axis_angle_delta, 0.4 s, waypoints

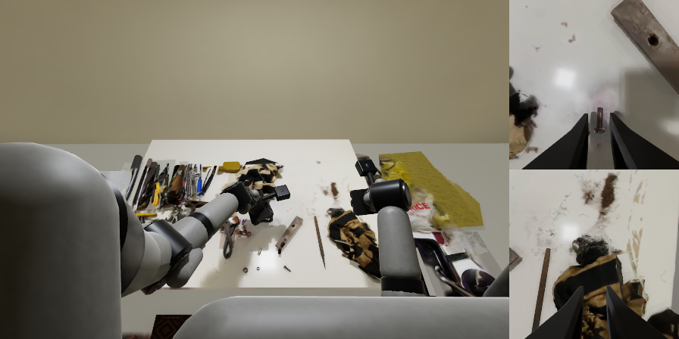R 511 -233 141, 53 8 -84, 14 -99 0, 19. L 537 20 26, 13 -44 -89, -96 -28 -1, 18. Base. Camera 64 61 738, 70 1 -71, 1 -100 0

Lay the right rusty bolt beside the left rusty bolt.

right position: 0.0 0.0 0.0; gripper: 1.9
left position: 0.2 -0.1 -0.1; rotation: -0.47 -0.48 -0.74 0.5; gripper: 1.9
base: 0.0 0.0 0.0
